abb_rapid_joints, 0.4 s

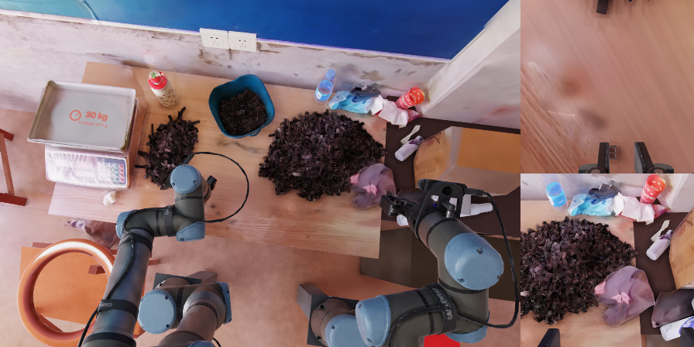R joints -72 -54 -111 -78 83 16, 372 -329 425, 49 -1 -87, -1 -100 0, 87. L joints -77 -81 -139 -51 89 -48, 354 212 69, 0 0 -100, 87 -49 0, 22. Camera 210 3 1254, 21 3 -98, 13 -99 0
T_ROB_R: MoveAbsJ [-72.1,-53.6,-111.3,-78.2,82.5,15.7], vmax, fine, tool0;
T_ROB_R: g_MoveTo 87.4;
T_ROB_L: MoveAbsJ [-76.7,-81.3,-138.7,-51.5,89.4,-47.8], vmax, fine, tool0;
T_ROB_L: g_MoveTo 22.0;

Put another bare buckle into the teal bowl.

T_ROB_R: g_MoveTo 87.5;
T_ROB_L: MoveAbsJ [-79.4,-79.9,-141.7,-50.0,89.4,-49.8], vmax, fine, tool0;
T_ROB_L: g_MoveTo 22.1;
